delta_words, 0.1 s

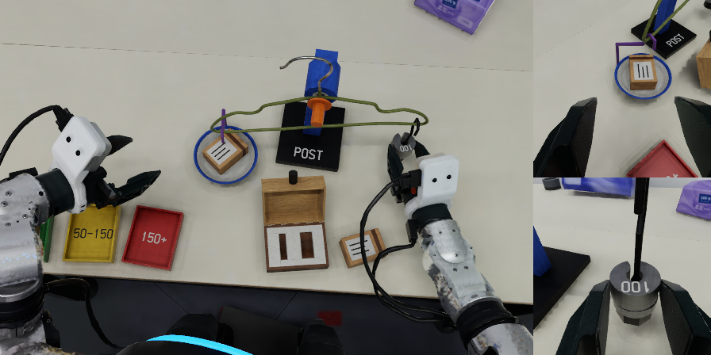R 206 654 291, -17 21 96, 99 1 17, 34. L -164 566 239, 65 51 57, 66 -1 -75, 57. Camera 712, 0 94 35, 100 0 0

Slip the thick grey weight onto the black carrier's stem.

R left 2 down 10 near 4 tipnear 1 ccw 1 tipright 1 close 7 L right 0 tipaway 0 open 1
